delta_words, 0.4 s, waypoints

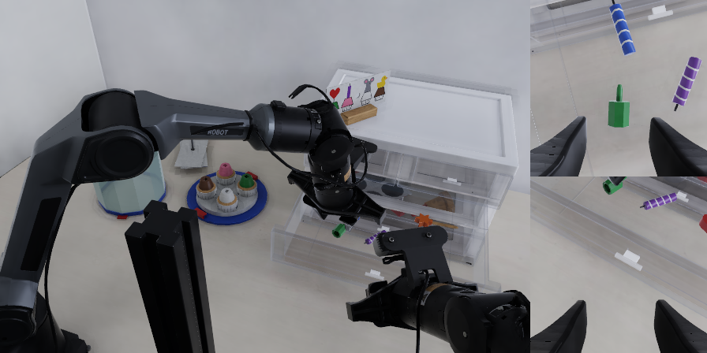R 172 509 381, -13 71 69, 98 1 18, 46. L 123 521 545, 20 94 27, 80 0 -60, 41. Camera 657, 0 62 78, 100 0 0

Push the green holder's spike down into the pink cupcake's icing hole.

R open 1 L right 4 down 41 away 2 tipaway 0 close 1
